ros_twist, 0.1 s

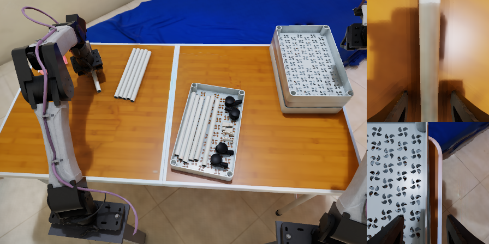R 564 -426 166, 52 5 -86, 7 -100 -1, 40. L 519 464 14, 20 13 -97, 49 -87 -1, 40. Camera -78 0 731, 49 10 -87, 11 -99 -5

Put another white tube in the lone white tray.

right_twist: {linear: {x: 0.000, y: 0.000, z: 0.000}, angular: {x: 0.00, y: 0.00, z: 0.00}}
right_gripper: {position: 0.040}
left_twist: {linear: {x: 0.000, y: -0.004, z: -0.007}, angular: {x: 0.00, y: 0.00, z: 0.00}}
left_gripper: {position: 0.040}
